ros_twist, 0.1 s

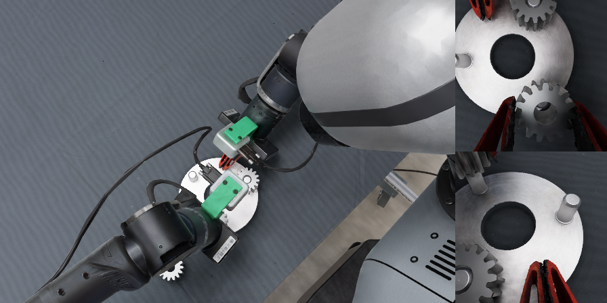R 291 30 20, -1 77 -63, 100 2 1, 0. L 227 122 60, 1 -34 -94, -100 -7 2, 42. Camera 122 193 805, 22 -22 -95, -70 -71 0

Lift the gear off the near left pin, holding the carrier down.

right_twist: {linear: {x: -0.004, y: 0.000, z: 0.062}, angular: {x: 0.00, y: 0.00, z: 0.00}}
right_gripper: {position: 0.000}
left_twist: {linear: {x: 0.012, y: -0.022, z: 0.052}, angular: {x: -0.30, y: 0.21, z: -0.01}}
left_gripper: {position: 0.028}
